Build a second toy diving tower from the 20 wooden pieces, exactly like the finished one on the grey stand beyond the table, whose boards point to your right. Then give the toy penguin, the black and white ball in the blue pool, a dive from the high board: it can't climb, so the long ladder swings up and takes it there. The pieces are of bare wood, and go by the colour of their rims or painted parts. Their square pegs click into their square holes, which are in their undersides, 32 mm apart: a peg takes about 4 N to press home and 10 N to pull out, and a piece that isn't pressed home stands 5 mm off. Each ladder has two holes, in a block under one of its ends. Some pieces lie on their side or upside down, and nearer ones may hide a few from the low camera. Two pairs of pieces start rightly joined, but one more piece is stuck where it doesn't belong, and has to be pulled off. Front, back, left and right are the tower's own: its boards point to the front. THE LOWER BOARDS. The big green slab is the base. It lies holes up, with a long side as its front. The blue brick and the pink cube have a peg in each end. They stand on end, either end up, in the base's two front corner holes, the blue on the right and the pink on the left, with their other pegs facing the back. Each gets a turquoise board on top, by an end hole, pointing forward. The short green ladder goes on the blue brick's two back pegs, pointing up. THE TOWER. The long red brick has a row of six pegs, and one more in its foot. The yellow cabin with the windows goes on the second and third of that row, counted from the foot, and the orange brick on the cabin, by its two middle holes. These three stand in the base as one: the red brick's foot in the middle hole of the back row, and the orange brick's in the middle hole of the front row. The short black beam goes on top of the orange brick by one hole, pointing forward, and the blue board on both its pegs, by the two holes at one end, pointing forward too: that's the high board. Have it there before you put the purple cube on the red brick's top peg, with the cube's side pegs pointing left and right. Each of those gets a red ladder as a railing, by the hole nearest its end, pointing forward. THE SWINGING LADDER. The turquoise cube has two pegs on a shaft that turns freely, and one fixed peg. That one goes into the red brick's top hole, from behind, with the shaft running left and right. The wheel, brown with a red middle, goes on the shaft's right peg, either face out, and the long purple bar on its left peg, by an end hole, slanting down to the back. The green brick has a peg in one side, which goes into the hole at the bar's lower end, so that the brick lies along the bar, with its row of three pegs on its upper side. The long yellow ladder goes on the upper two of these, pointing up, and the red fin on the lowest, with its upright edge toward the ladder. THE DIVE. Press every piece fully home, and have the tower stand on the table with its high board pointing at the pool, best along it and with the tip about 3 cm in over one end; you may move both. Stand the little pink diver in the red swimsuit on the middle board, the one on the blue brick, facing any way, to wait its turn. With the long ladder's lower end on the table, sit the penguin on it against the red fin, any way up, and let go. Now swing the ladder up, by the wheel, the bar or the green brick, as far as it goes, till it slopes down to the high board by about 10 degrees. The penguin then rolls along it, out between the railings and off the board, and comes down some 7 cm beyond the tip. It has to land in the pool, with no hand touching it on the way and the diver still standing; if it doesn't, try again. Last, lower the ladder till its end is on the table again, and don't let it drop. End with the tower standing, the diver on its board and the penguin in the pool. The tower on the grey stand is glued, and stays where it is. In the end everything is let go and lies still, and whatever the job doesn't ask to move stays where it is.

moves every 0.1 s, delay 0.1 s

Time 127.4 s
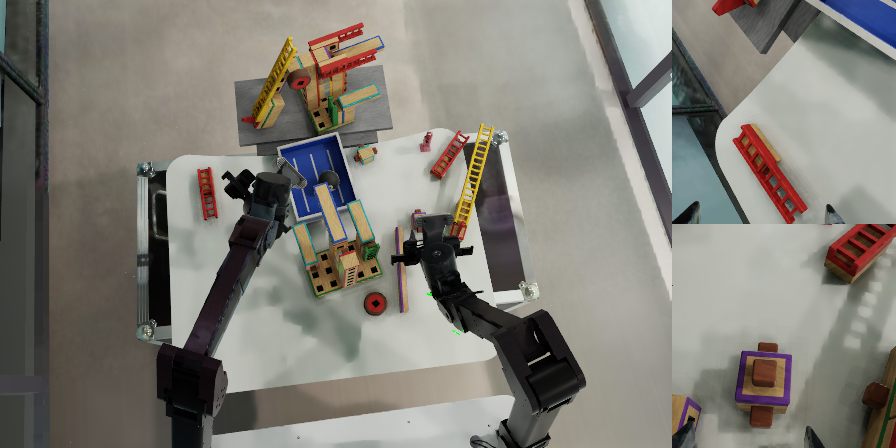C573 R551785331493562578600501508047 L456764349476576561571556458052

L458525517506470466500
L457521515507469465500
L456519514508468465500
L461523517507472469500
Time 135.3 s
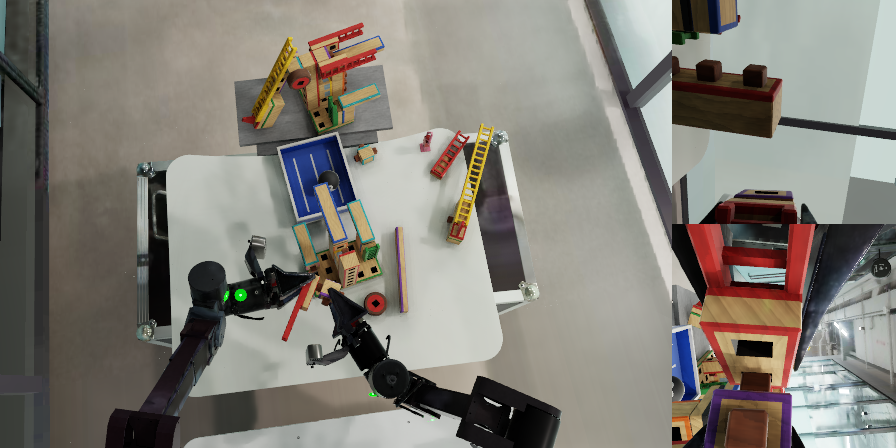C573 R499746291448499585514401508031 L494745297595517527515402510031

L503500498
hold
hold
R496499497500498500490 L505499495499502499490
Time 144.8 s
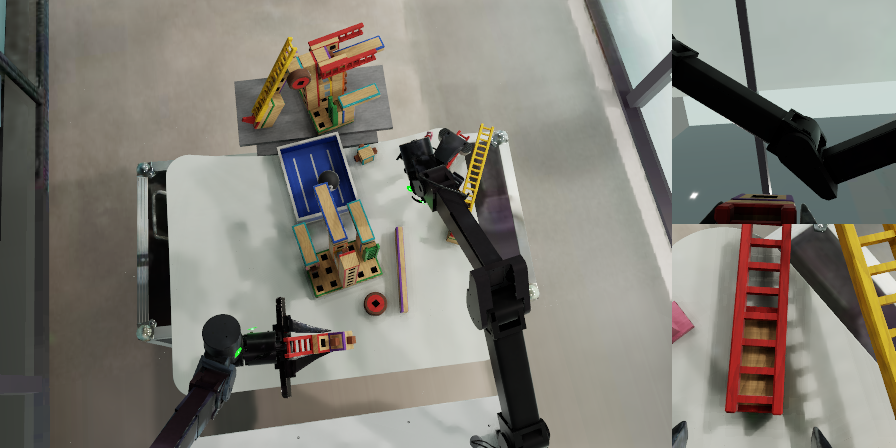C573 R562787367533582547581501441053 L501743268599511509492491599031

R499498499
R500498499
hold
hold
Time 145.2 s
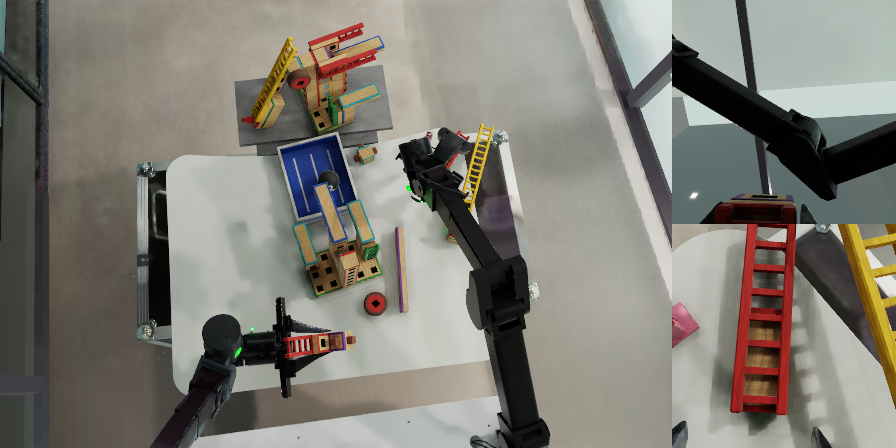C573 R562787367533582547581501441053 L501743268599511509492491599031

hold
hold
hold
hold
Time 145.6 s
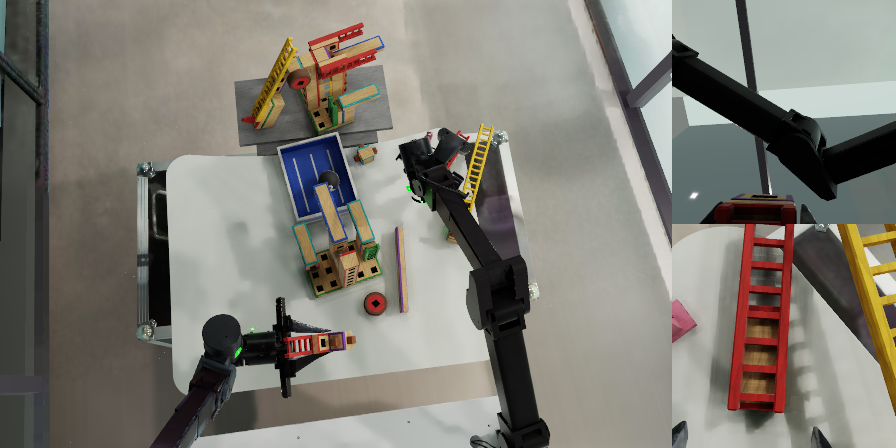C573 R562787367533582546581501441053 L501743268599511509492491599031

R504509506
R508519512
R510527514
R512529514
R508520513
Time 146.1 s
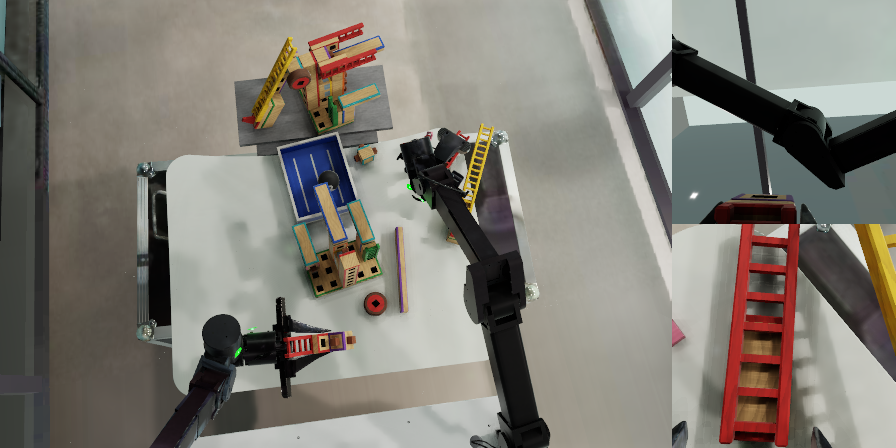C573 R565795371534582546581499441053 L501743268599511509492491599031

R503513510
R501507506
R499503503
R497501501500499501462
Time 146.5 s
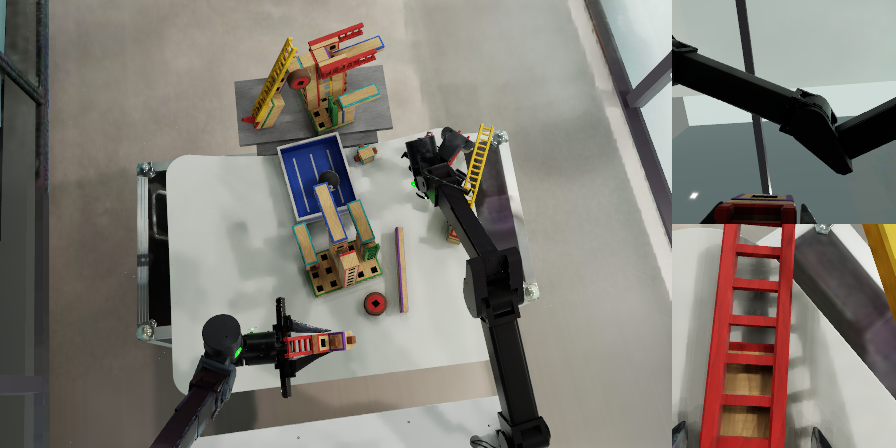C573 R566798373534582546581500441053 L501743268599511509492491599031

R496499501500499501462
R497500501500499501475
R498502500500500501485
R499496500500500501485
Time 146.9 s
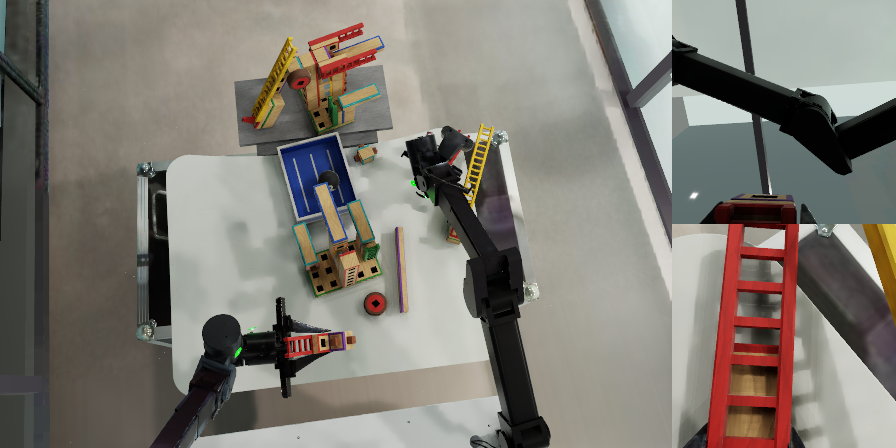C573 R566797374534582547581500441031 L501743268599511509492491599031

R499490500500500501485
R497472498500499502490
R495455497501498503490
R489436491503494506490
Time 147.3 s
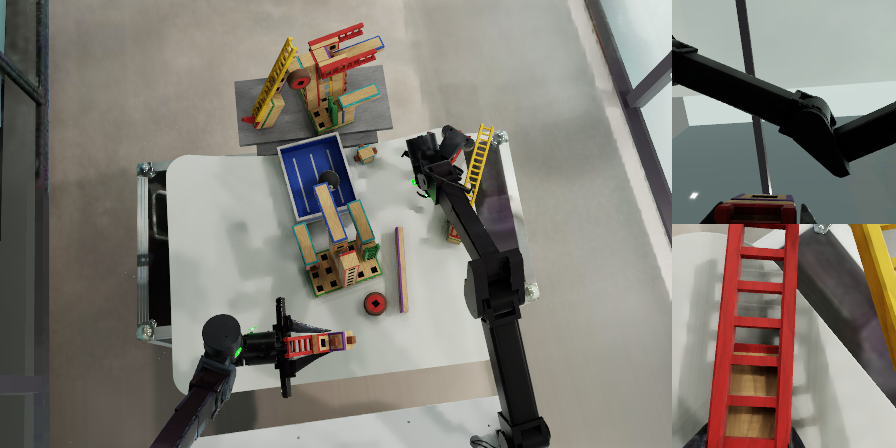C573 R566790372533583546581500442031 L501743268599511509492491599031

R485428484504490509490
R480429476504486511490
R478433472504485511490
R472438468506483512490
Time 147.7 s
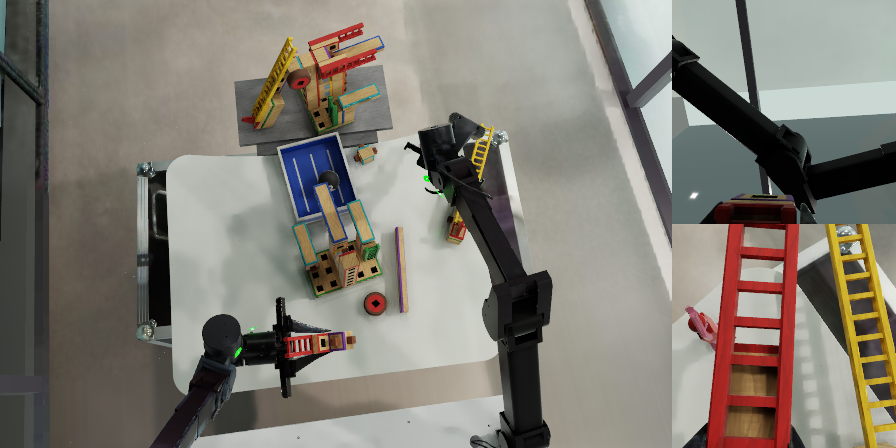C573 R560763365516583554588512454031 L501743268599511509492491599031

R467440465508481514490
R458445465511477516490
R452448465513475517490
R444454464516471519490
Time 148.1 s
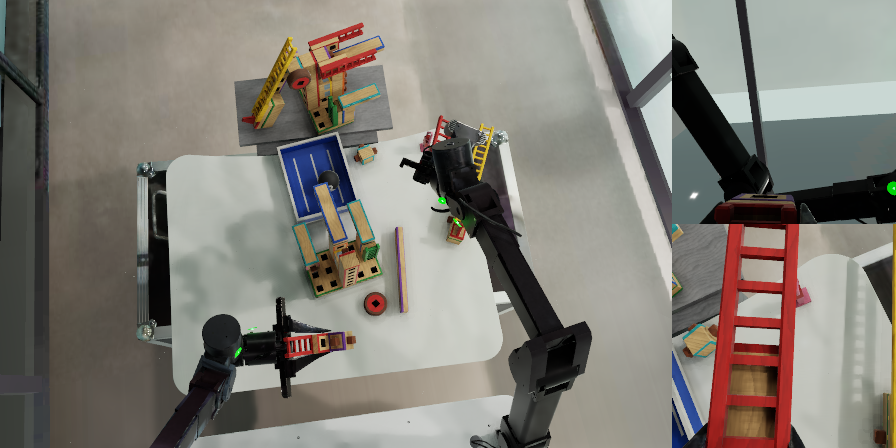C573 R547742351487577563592532479031 L501743268599511509492491599031

R439457463518468520490
R439461460522464520490
R440463455524462520490
R448467446529460519490
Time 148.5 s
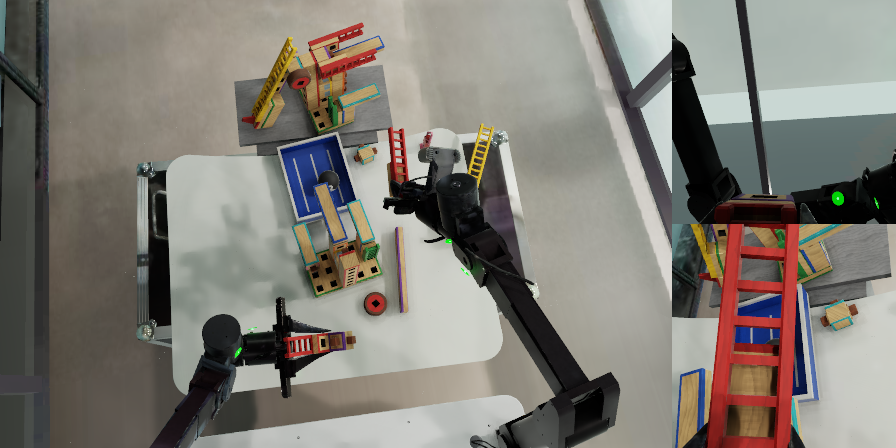C573 R526731335445555563581553525031 L501743268599511509492491599031

R454469438532458519490
R467475430535459516490
R477479424537460515490
R490487421538463513490
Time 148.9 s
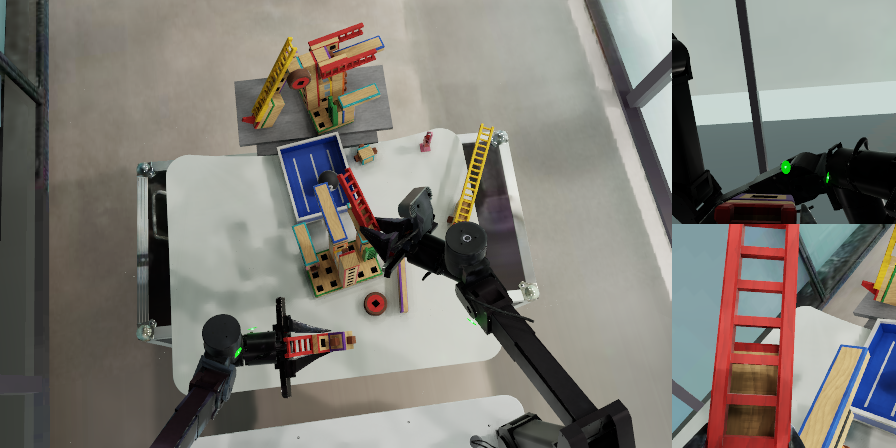C573 R514725310411520541545546576031 L501743268599511509492491599031

R498492420537466511490
R506499420536470509490
R511503421535472509490
R508508434529477507490
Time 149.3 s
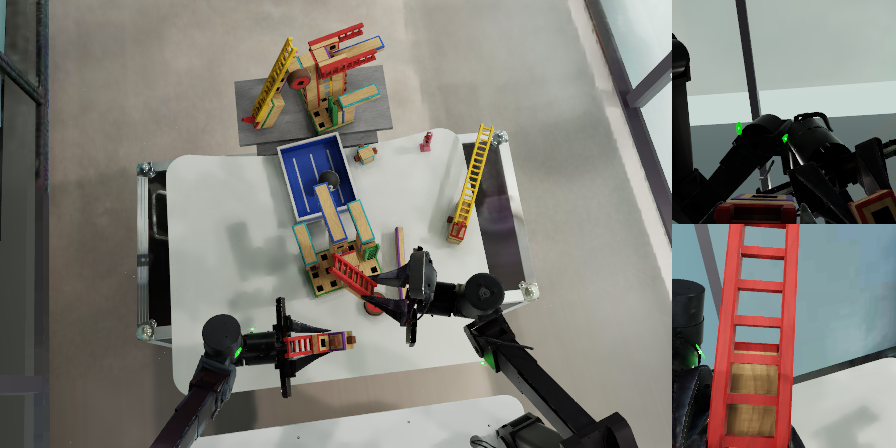C573 R514726282400499507507513599031 L501743268599511509492491599031

R503510446524482505490
R495510470514490503490
R490508487507495502490
R493505497
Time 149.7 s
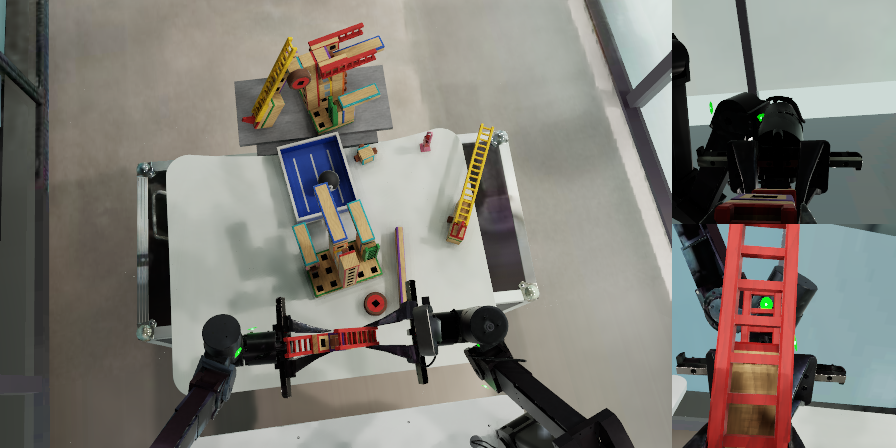C573 R513729268401495490490493599031 L501743268599511509492491599031

R497502499
hold
hold
hold
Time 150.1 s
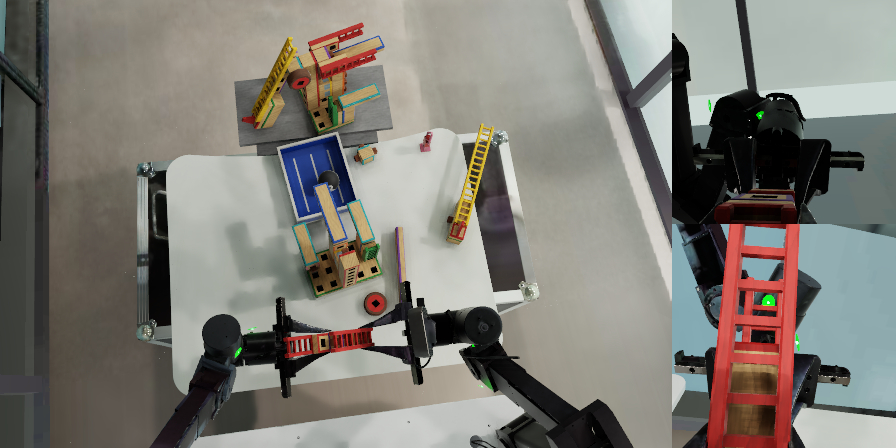C573 R512730268401494490491492599031 L501743268599511509492491599031

hold
hold
hold
R501500498
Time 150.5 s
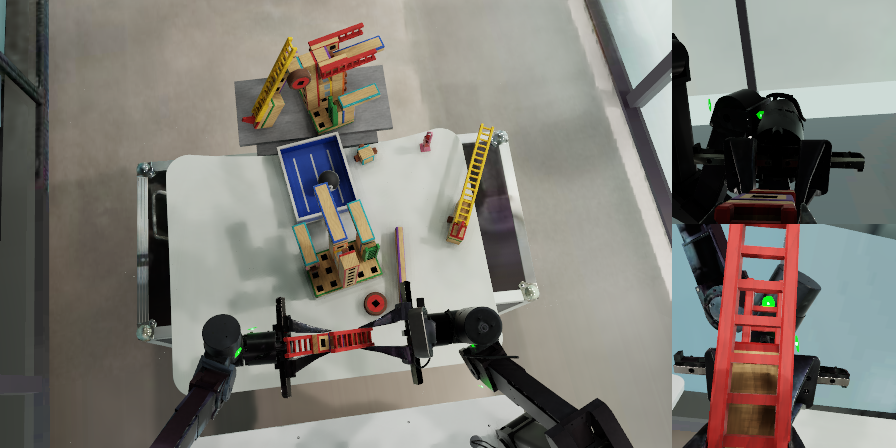C573 R512729268401494490491491599031 L501743268599511509492491599031

R500500497499500501490
R499501497
hold
R498501502
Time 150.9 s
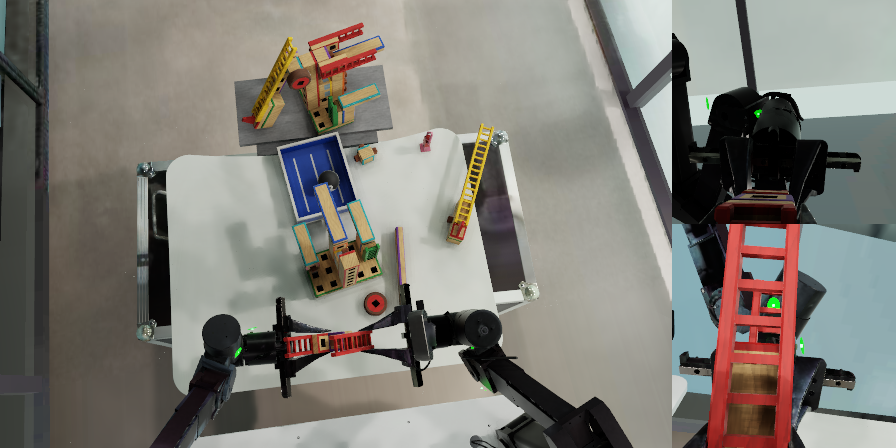C573 R512730267401493489490491599031 L501743268599511509492491599031

R497502501
R496502501
R496501501
R496502502
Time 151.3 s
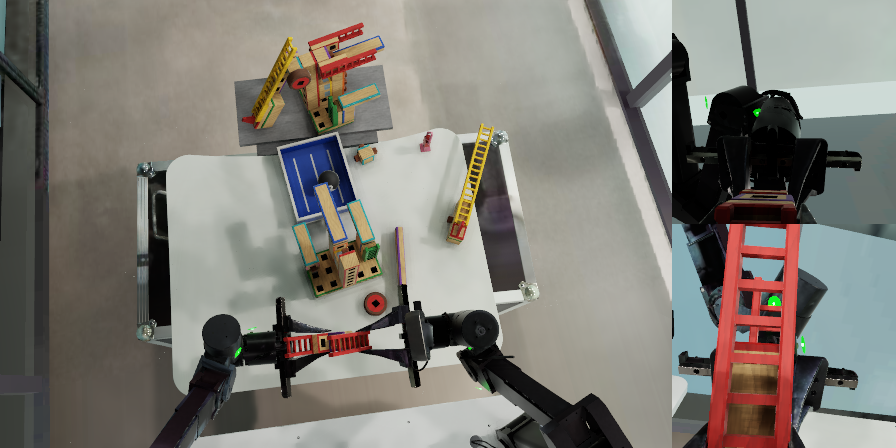C573 R511730267401493490491491599031 L501743268599511509492491599031

R494503501
R495502500
R497502499 L501499498
R497501498 L502498497
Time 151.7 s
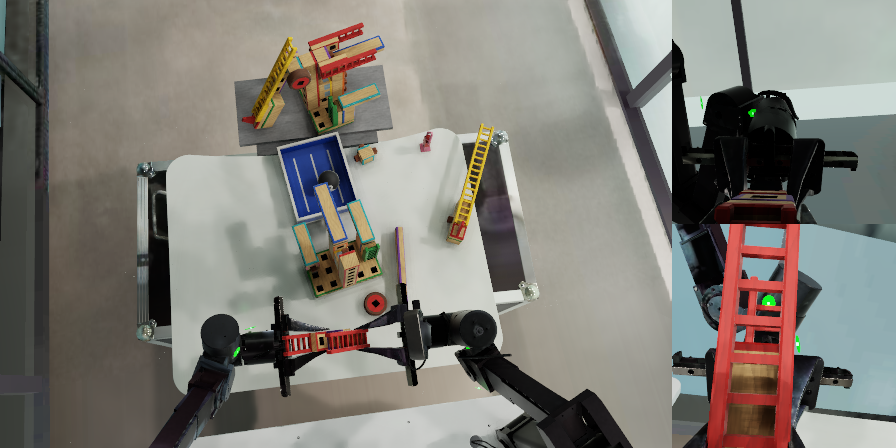C573 R510731268401493491492491599031 L501743269599512511490491599031

R497501498 L502499497
R497502498 L502499497
R498502498 L502498497
R498501498 L502498497
R498501498 L502499497
R500499502499498499490 L502499497
R502496505499497499490 L502498497
R501498505499497499490 L502498498
R499502504
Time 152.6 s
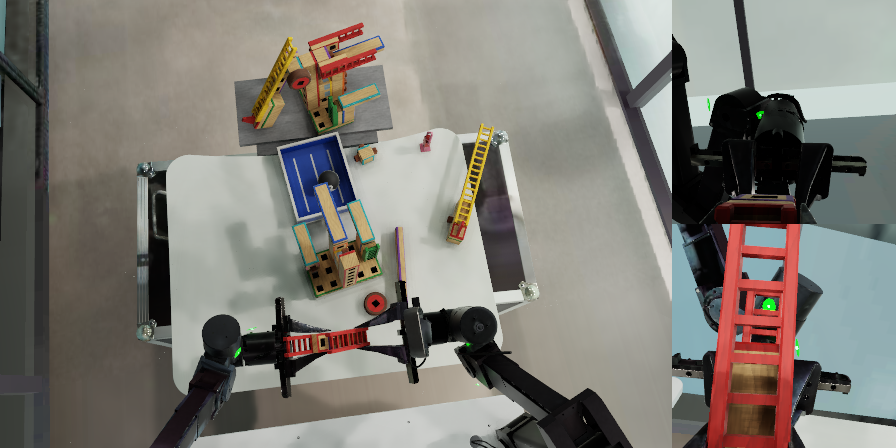C573 R510730269401493488489490599031 L501743268599512509492491599031

R498502501
R498500498
R498501497
R499502496
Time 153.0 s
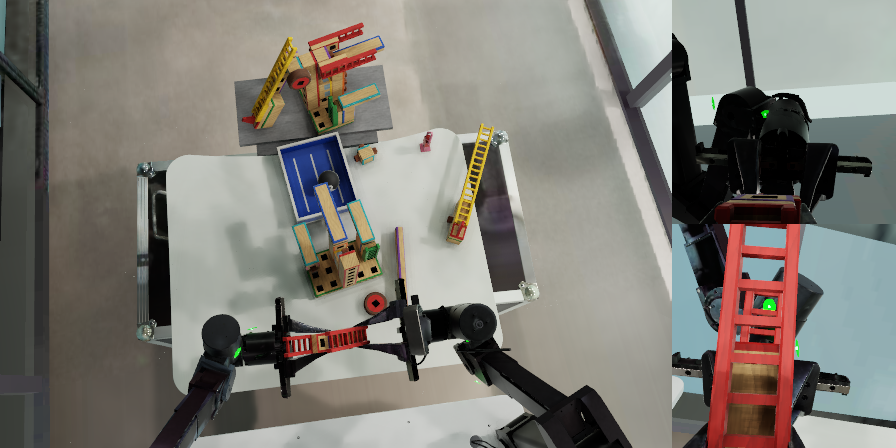C573 R510729269401493488489489599031 L501743268599511509492491599031

R500505498497500499490
R501506498497500499490
R501506499497500499490
R500505501497499498490
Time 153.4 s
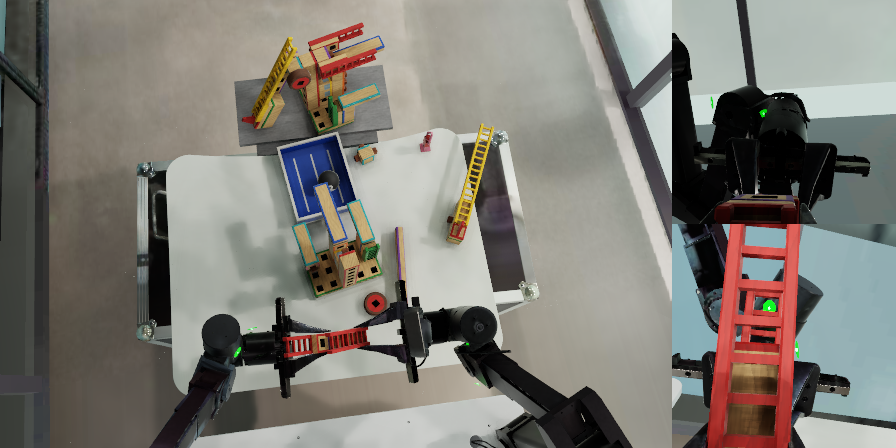C573 R510730268401492489490489599031 L501743268599511509492491599031

R499504502497499498490
R499504502497499498490
R499504501497500499490
R498503500
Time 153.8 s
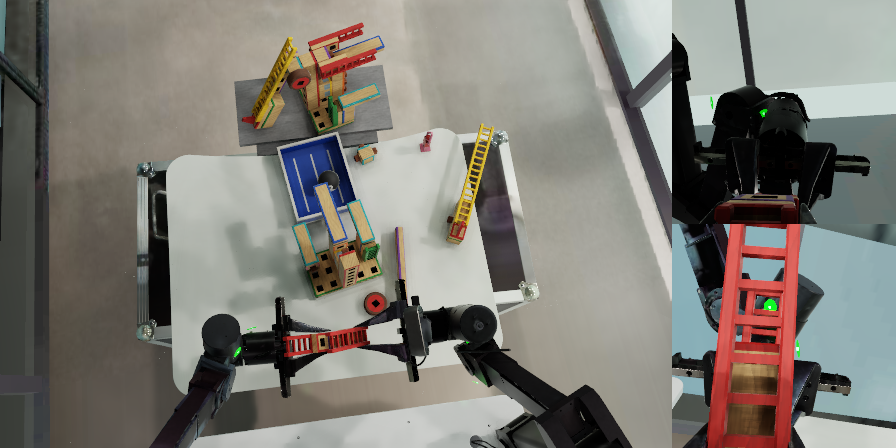C573 R510730269401492488489489599031 L501743268599511509492491599031

R498502499497500499490
R498503499497500498490
R496505499497500498490
R495506499
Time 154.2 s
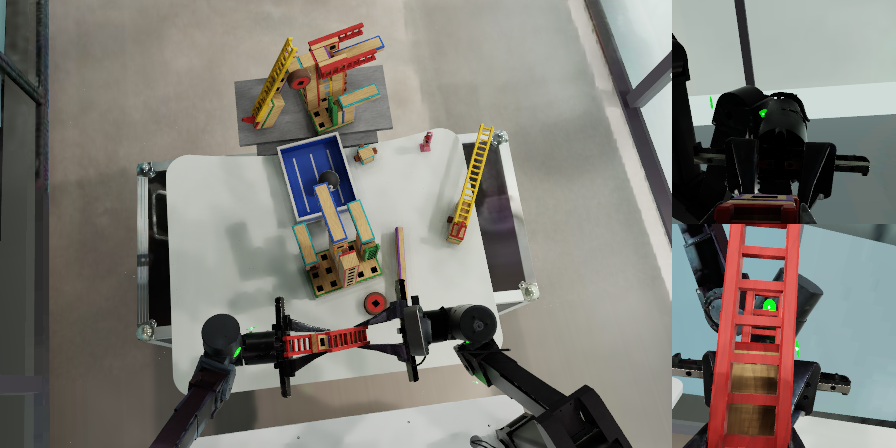C573 R510730269401493489489490599031 L501743268599511509492491599031

R495506498
R496506498 L501500498
R497505497497499499490 L502499498
R497505497497499499490 L502499498
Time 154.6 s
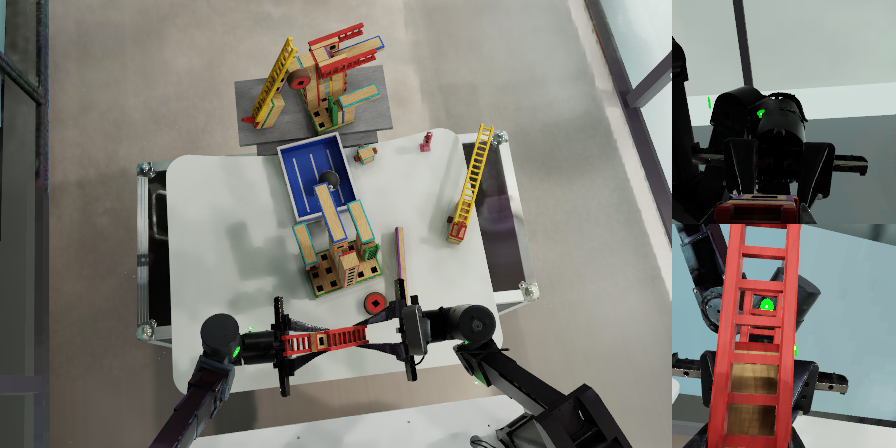C573 R510730269401492489490489599031 L501743269599512510491491599031

R497505497497499498490 L502499498
R497505497497499498490 L502499498
R497506497497499498490 L502499498
R497505497497499498490 L502499498
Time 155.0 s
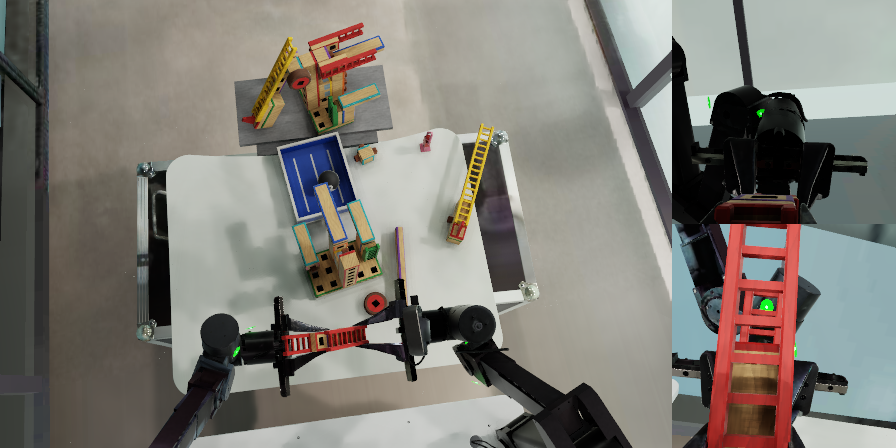C573 R510730269401492489490489599031 L501743269599512510491491599031

R497505497497499498490 L502499498
R501502497497499498490 L502499498
R505498498498500499490 L502499498
R503501496498499498490 L502499498
R501505496497499498490
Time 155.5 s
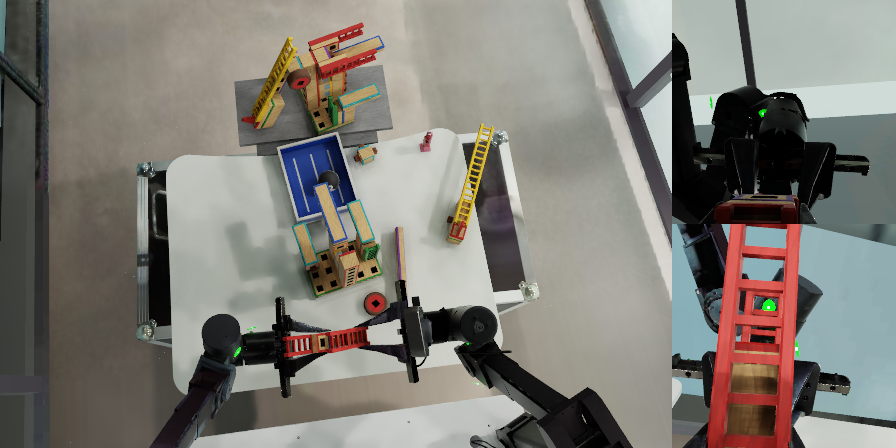C573 R511729268401493489490490599031 L502743268599511509492490599031

R500506499497500498490
R500506502497500499490
R499504503
R498502503
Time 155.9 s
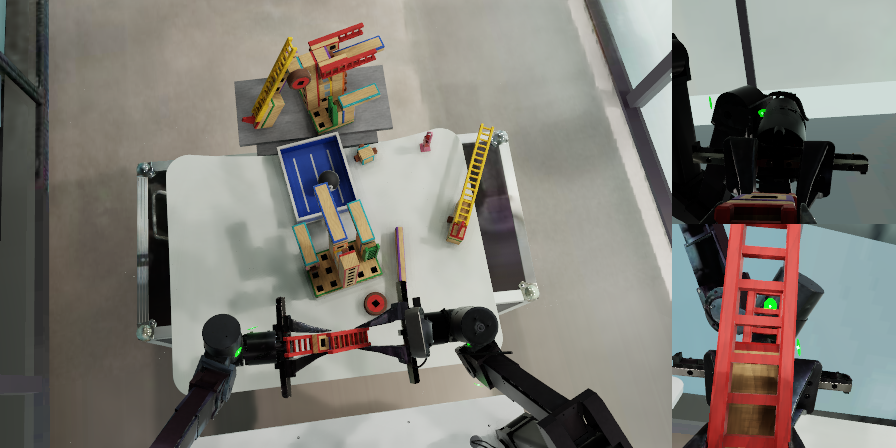C573 R511730268401493489490490599031 L501743268599511509492491599031

R497500501
R497500501
R498501499
R498501498
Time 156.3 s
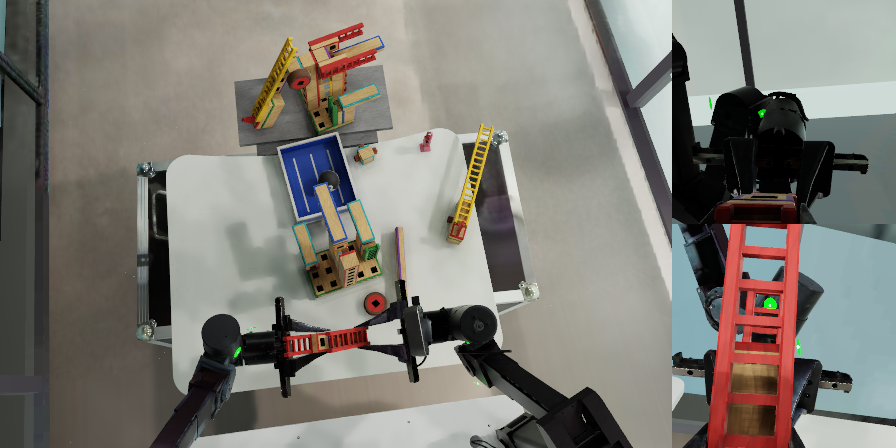C573 R511730268401493488489491599031 L501743268599511509492491599031

R498502498
R498503499
R499504500
R499504501
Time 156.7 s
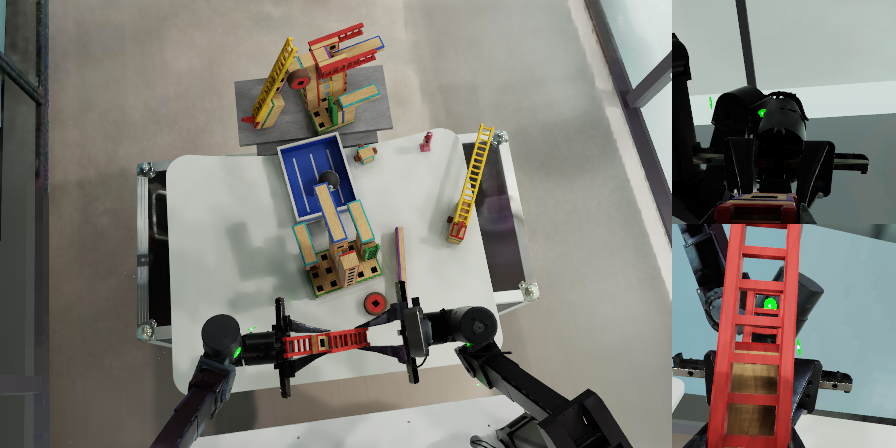C573 R510730268401493489490491599031 L501743268599511509492491599031

R499503501
R499503501
R496504501
R494505500
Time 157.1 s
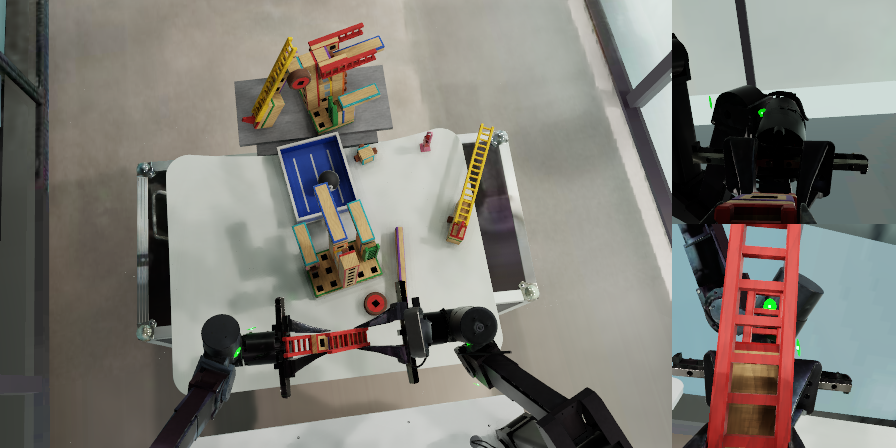C573 R510730268401493489490490599031 L501743268599511509492491599031

R495504500
R496504499
R496503499
R496503499
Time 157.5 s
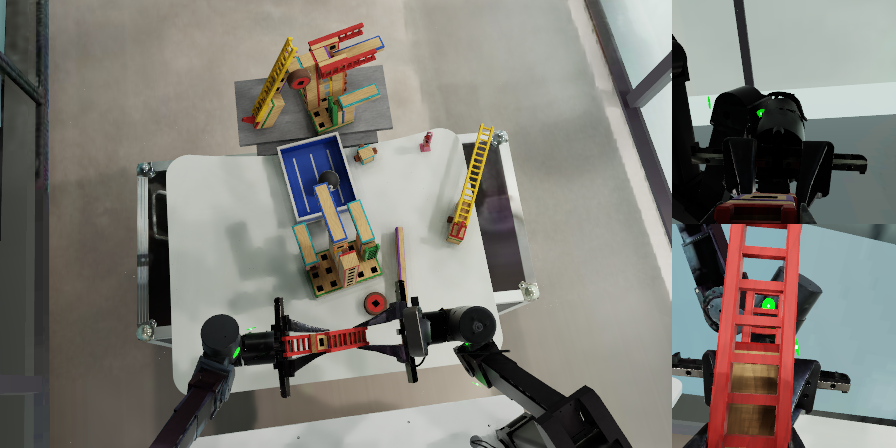C573 R510730269401493489490490599031 L501743268599511510491491599031

R496503499
R496504499
R496504499
R496503499 L502499499
R500500500499500499490 L502499499
R504497500500500500490 L502499499
R507495500
R509495500498500499490
R507498499497500498490 L498501502
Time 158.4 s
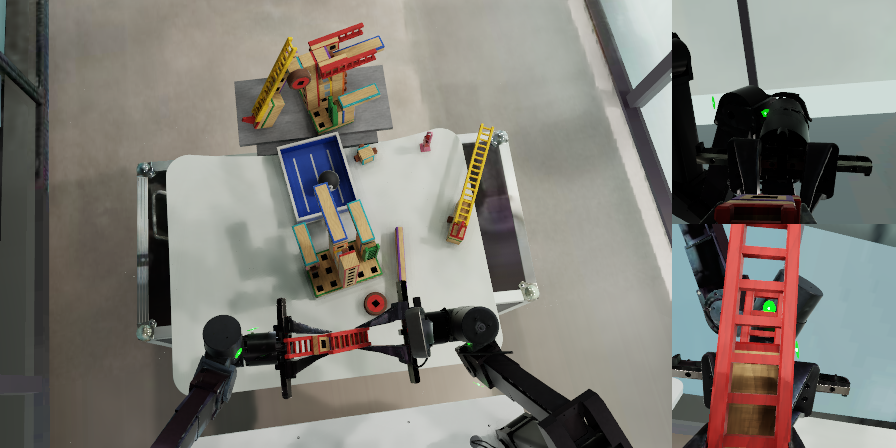C573 R512728268401492488489489599031 L502743268599511508493490599031

R504501499496500498490 L498501502
R501502500497500498490 L499501501
hold
hold
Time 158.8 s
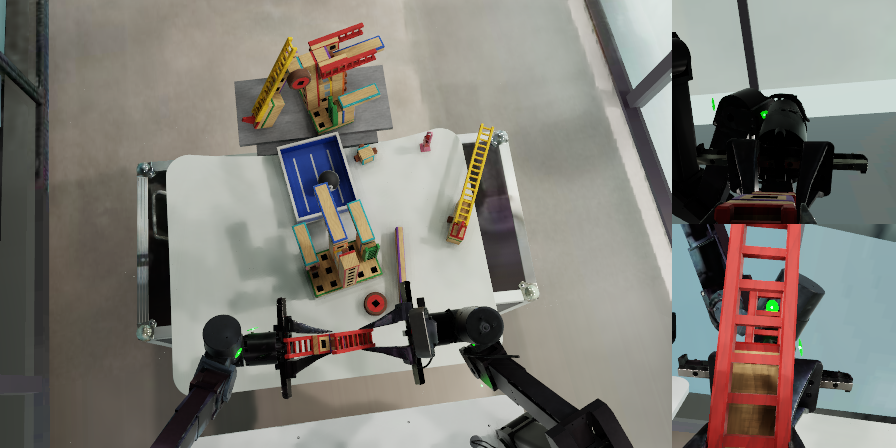C573 R513729268401494488489492599031 L502742268599511508493490599031

hold
hold
hold
R499500498501501500490
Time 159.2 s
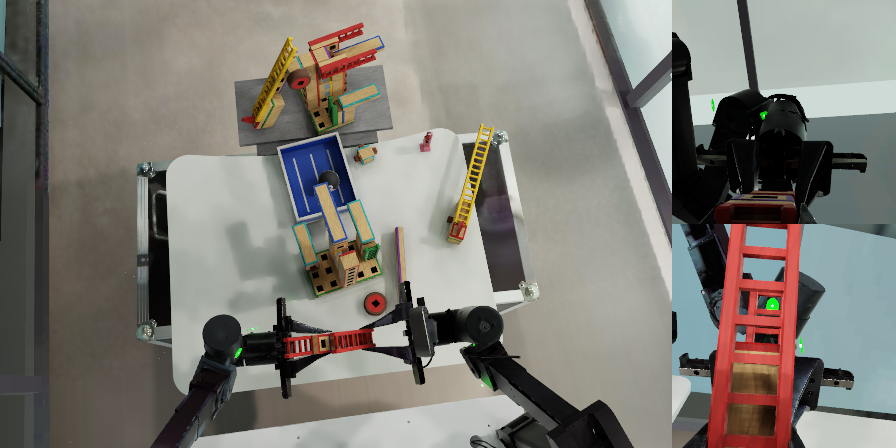C573 R513729268401494488489493599031 L502743268599511508493490599031

R498501496
R498502499
R497503500
R497503501
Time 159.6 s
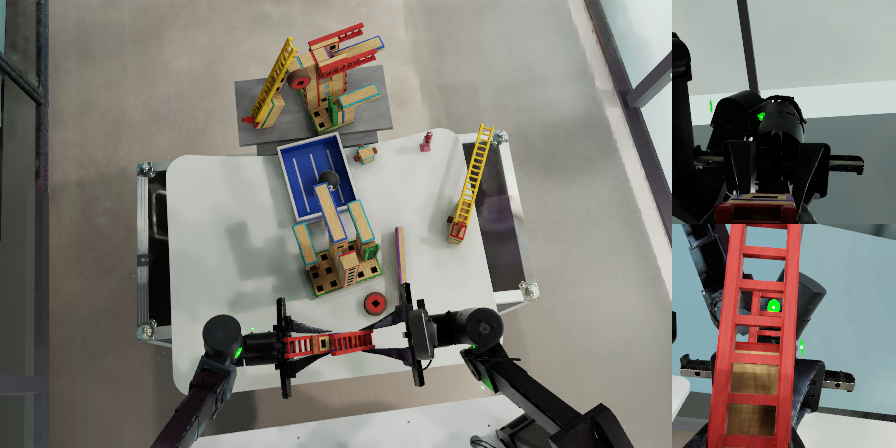C573 R512728267401494489489491599031 L502743268599511508493490599031

R496504501
R496504501
R496503501
R495502501
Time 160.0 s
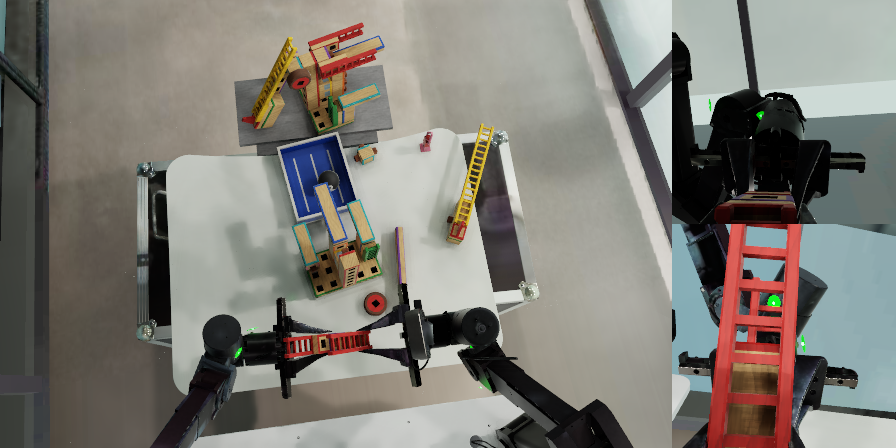C573 R511730267401495489490492599031 L502743268599511508493490599031

R495503500
R496502500
hold
hold
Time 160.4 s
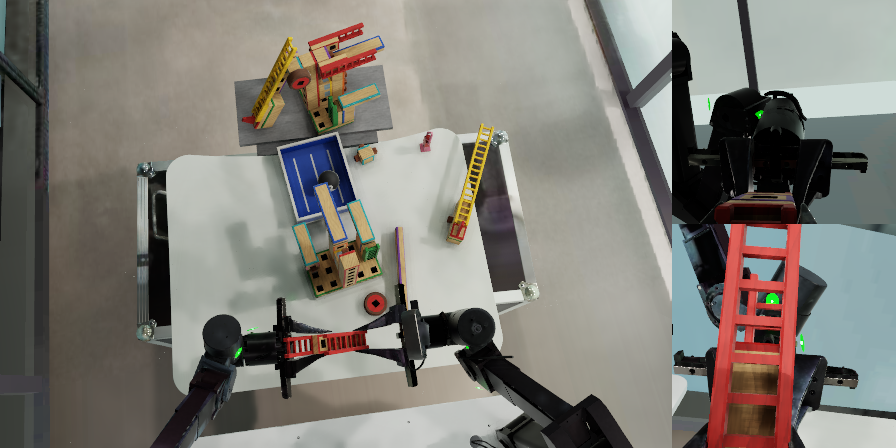C573 R510731267401495490490492599031 L502743268599511508493491599031

hold
R497503500499500500490 L501497499501501500490
R494507500498500499490 L502495497502502499490
R494508499497499498490 L503492496504503498490
R495508498496499498490 L504489495505504498490
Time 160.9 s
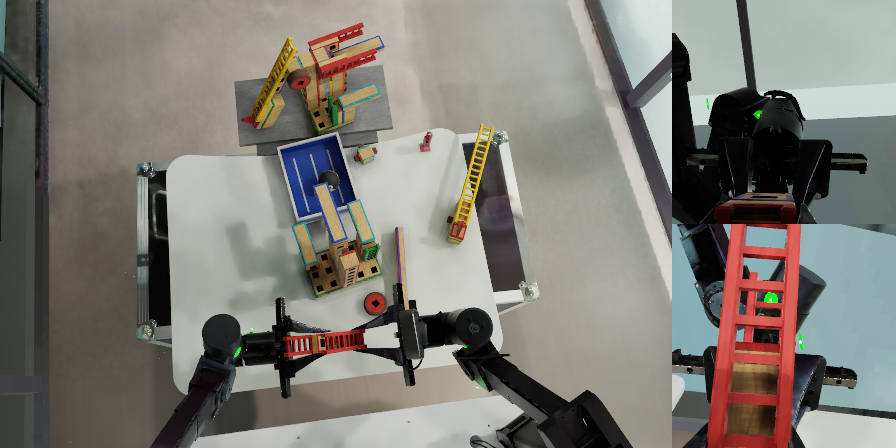C573 R509731267401495490490493599031 L501743268599511509492491599031

R497508498496499498490 L504491495505504498490
R498507498497499498490 L504491495505504498490
R499503498498500499490 L502494497503503499490
R499500499500500500490 L501498499501501499490
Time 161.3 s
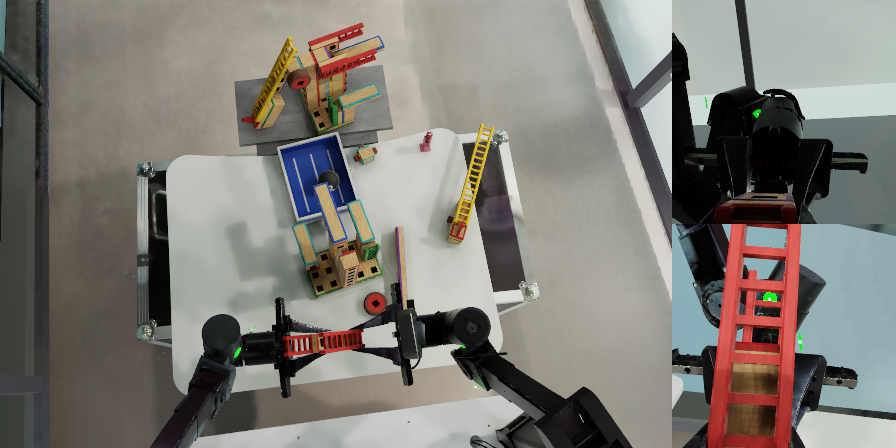C573 R508732268401494490491492599031 L501743268599511509492492599031

R500499499 L500500499500500500490
R500497499501500501490 L499501500
R500498499 L500500500
hold
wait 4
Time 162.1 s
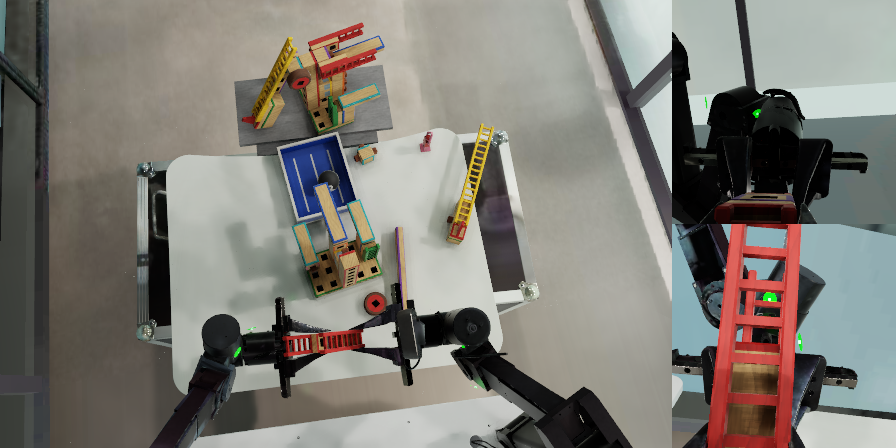C573 R508732268401494490491492599031 L501743268599511509492491599031

L500500500500500500523
L500500500500500500523
L500500500500500500517
R500502501
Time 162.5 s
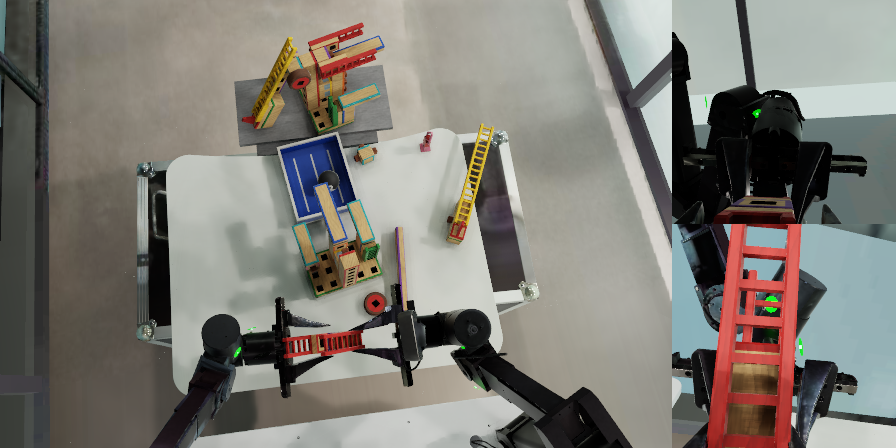C573 R508731267401493490490490599031 L501743268599511509492491599052

R500502501
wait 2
R500497501 L494500499
R500492501 L489500499
R500478504495501499490 L479498496
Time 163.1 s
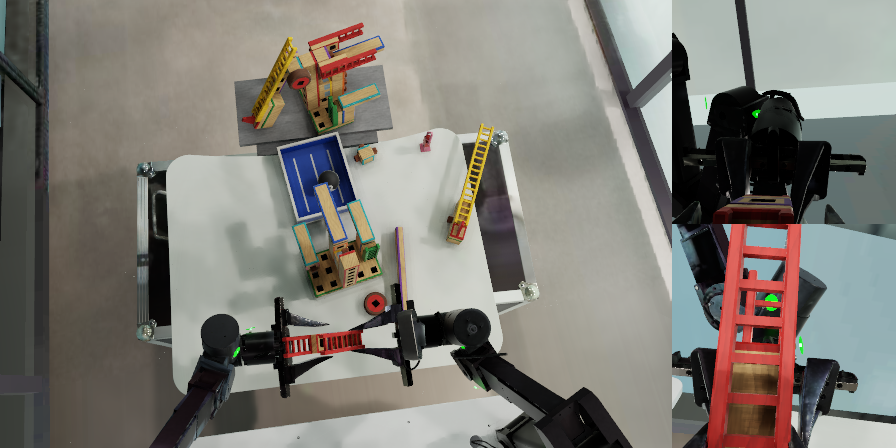C573 R508730267401494490490491599031 L499743268599511510491491599052

R499467508492501499490 L472497494
R496467529474504498490 L476507501517497506500
R493472548457506497490 L485517509534492511500
R494485560445508498490 L493519526547487515500
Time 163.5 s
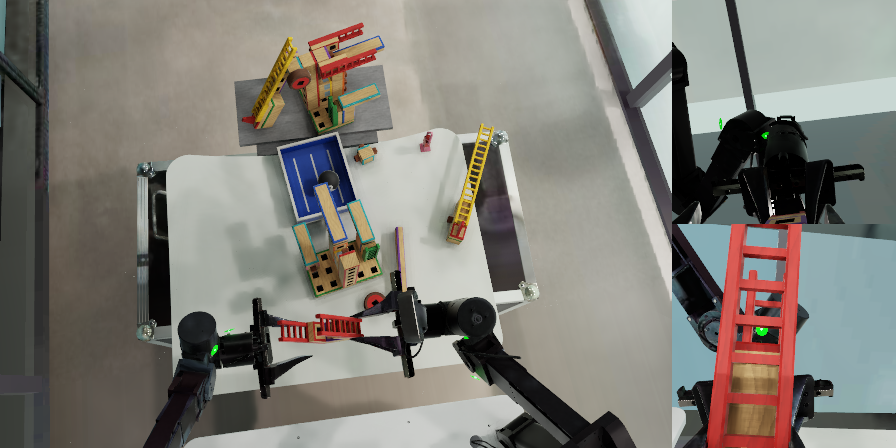C573 R507717277400493495494517598031 L491745269597515517487474596052

R495494562443508500490 L496515540552484517500
R498509561444508502490 L496507557553483518500
R500518560446508503490 L495503566552482518500
R503530556451508504490 L492499568552480519500
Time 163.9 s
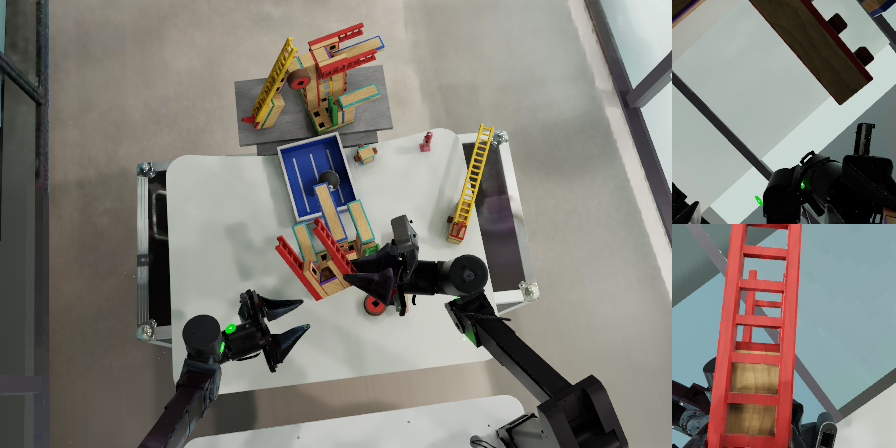C573 R506721300401494512503577563031 L489751288587517546484422560052

R505535552455508505490 L490496564552479520500
R506541545460507506490 L493492550544481517500
R507543541464507506490 L497490539536483514500
R506540528475505505490 L504490524522490508500
